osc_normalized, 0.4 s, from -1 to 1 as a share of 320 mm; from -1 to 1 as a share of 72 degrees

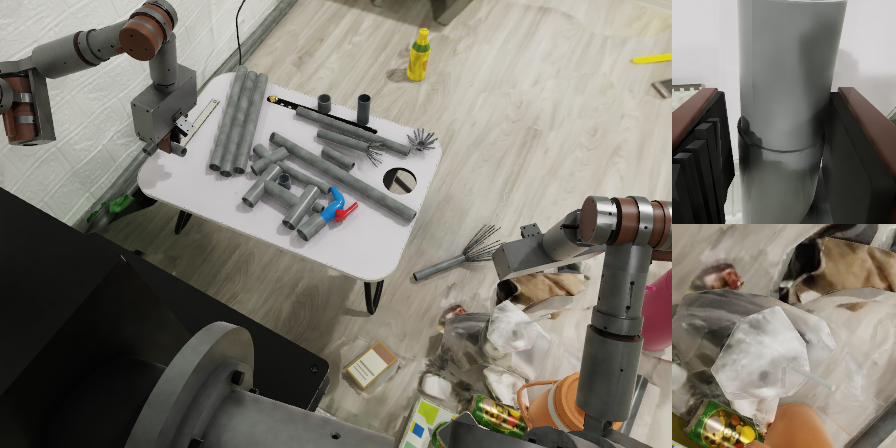R 463 -444 345, 29 2 -96, 63 -76 18, 72. L 395 296 314, -20 14 -97, -98 -12 18, 25. Camera -10 -325 1080, 45 25 -86, 48 -88 0

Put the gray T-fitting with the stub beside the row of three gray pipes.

[0.000, 0.000, 0.000, 0.000, 0.000, 0.000, -0.99, 0.191, 0.053, 0.014, 0.001, -0.001, 0.445, 1.00]
